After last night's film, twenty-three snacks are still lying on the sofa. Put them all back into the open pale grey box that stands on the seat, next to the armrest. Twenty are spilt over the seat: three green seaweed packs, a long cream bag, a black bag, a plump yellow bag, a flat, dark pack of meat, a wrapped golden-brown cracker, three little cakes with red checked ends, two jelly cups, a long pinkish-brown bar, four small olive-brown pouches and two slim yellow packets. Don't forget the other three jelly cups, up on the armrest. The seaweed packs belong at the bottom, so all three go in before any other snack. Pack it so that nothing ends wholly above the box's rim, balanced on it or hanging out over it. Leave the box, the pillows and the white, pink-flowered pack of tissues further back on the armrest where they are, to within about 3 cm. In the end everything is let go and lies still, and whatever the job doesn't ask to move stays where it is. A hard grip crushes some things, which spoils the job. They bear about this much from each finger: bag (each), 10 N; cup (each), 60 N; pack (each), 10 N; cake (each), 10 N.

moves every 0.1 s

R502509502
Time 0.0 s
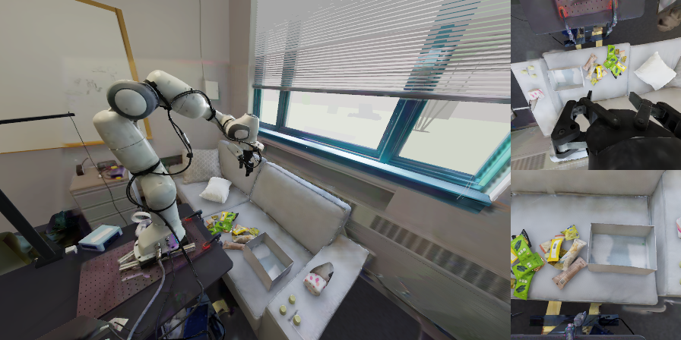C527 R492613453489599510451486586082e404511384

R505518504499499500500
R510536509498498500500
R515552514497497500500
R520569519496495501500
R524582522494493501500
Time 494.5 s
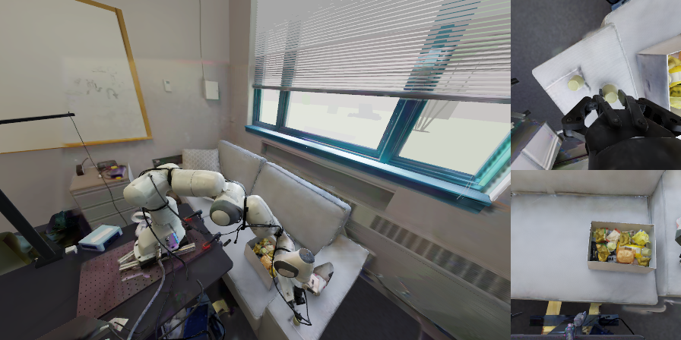C527 R569743352500600500479500598038e483600372

R465444541500490501490
R453448555500486501490
R442460567501481501490
R436469574501478501490
R435477573501477501490
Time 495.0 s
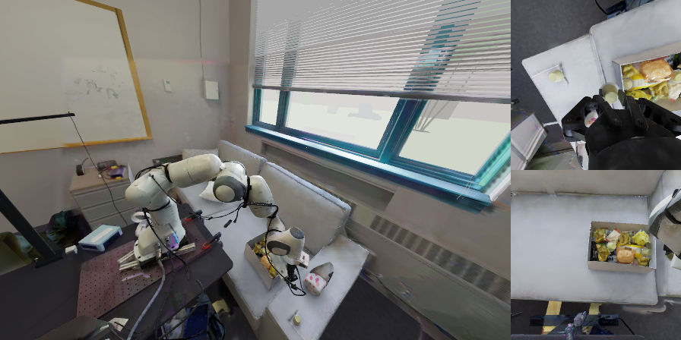C527 R561732369499600499466501594038e483581380

R437481569501477500490
R443486561501480500490
R448489555502482499490
R457500543502486499490
R465510533502489499490
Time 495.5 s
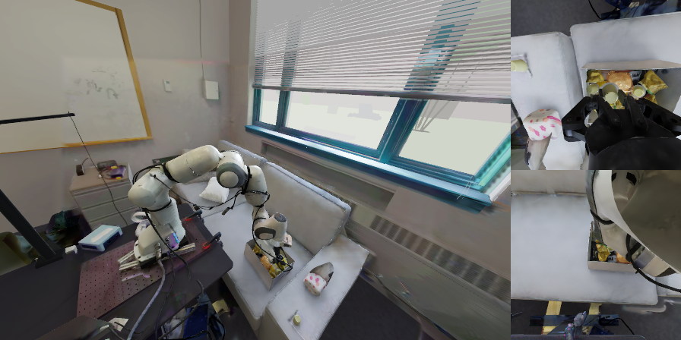C527 R543733395498600499445500584037e482573391

R476518519501493499490
R485525511501495498490
R492527505501496498490
R497526502501497498490
R501521501501497498490
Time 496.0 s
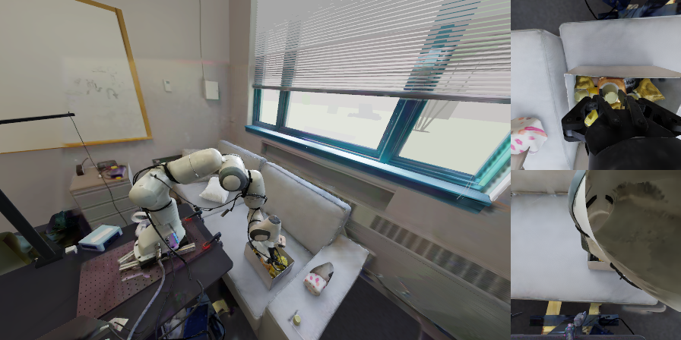C527 R537742398497600499442499582037e483579394

R504516501501497497490
R504508501501497497490
R504503501501497497490
R503499501501498498490
R503497501501498498490
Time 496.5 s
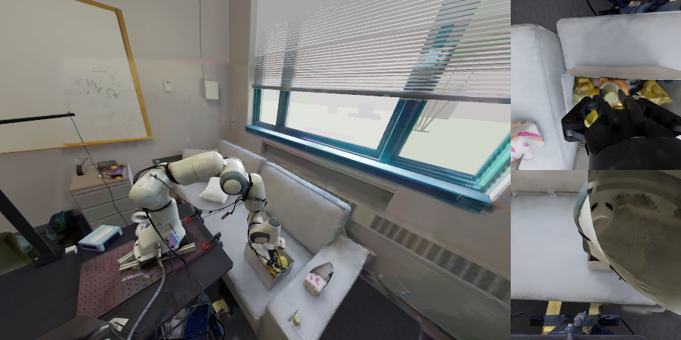C527 R537745398498600499442500582037e484583394

R502497501501498498490
R501497501501498498490
R500497501501498498490
R499498500
R497498500
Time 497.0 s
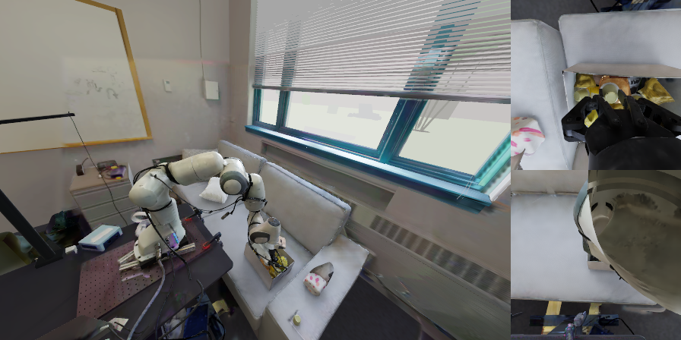C527 R539745399500600499441501581037e484583394

R496499500
R497498500
R498498500
R499498501
R499497502
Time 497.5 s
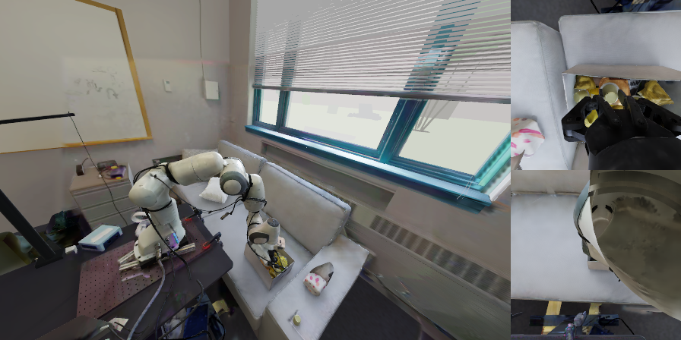C527 R538745398500600499441501580037e484583394

R500497502
R500497502
R500497501
R499498500
hold
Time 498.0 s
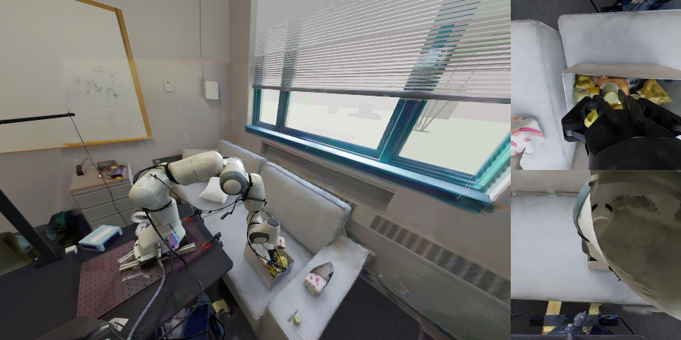C527 R538745399500600500441500580037e484582394

hold
hold
R500500500500500501514
R500500500500500500508
R500494501500500500508
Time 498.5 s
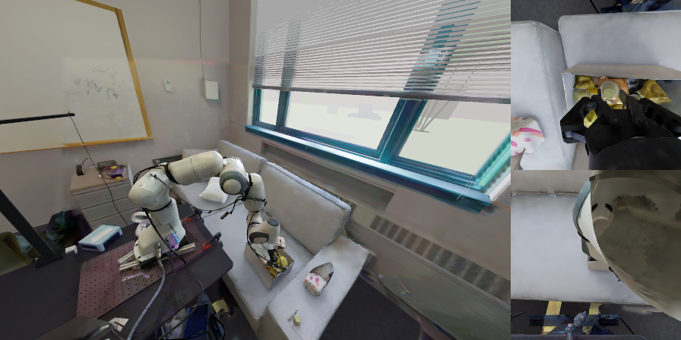C527 R538745399500600500441500580044e483581394

R500487501
R498476506500500501537
R495466511500500501537
R489461525499500502535
R483460538498500503526
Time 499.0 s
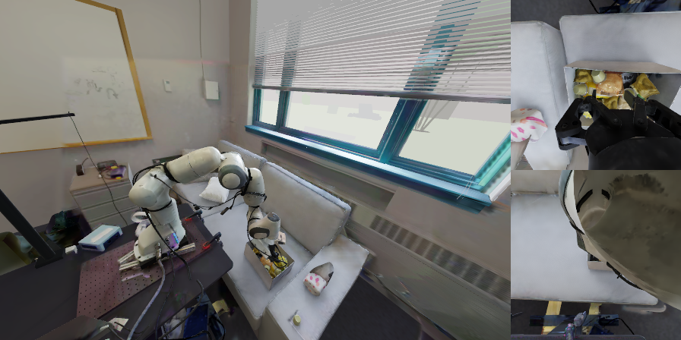C527 R538736403500600501440500580068e482575396

R476461554496500504518
R471463565495501505510
R470466568494502505500
R471467565493503505500
R475470555493503504500
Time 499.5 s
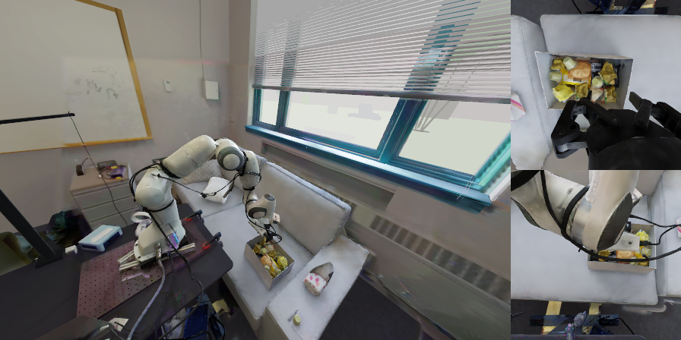C527 R529724429495600498438498579082e475563411

R479473547493503503500
R485477536494503502500
R488481528495503502500
R492486518496503501500
R495490512496503501500
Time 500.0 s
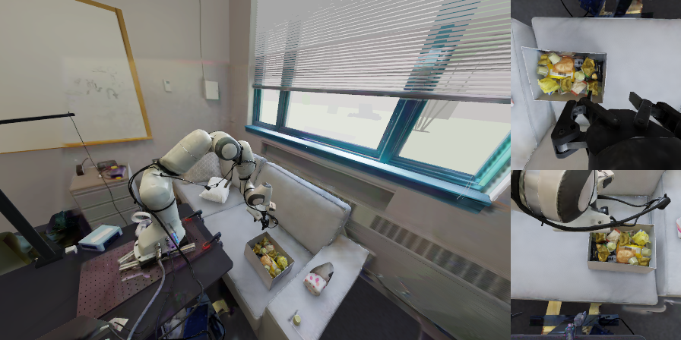C527 R523716445492600496438498578082e468557420

R498495504496503500500
R500497499497503500500
R502499497497503500500
R502499496497503500500
R502499497497503500500
